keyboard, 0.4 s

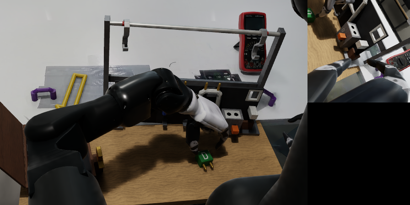R 367 603 566, -65 36 67, 31 -68 67, 25, tips -6 88 168, -6 138 177, -16 96 119, -34 97 119, -51 98 109. L 193 674 548, 5 99 -12, 94 0 35, 46, tips -14 87 171, -15 154 177, 1 103 122, 22 107 121, 38 110 118. Camera 719, 7 70 71, 99 -10 0

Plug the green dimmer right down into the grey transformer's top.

R> z4 L> f15 e1 z6
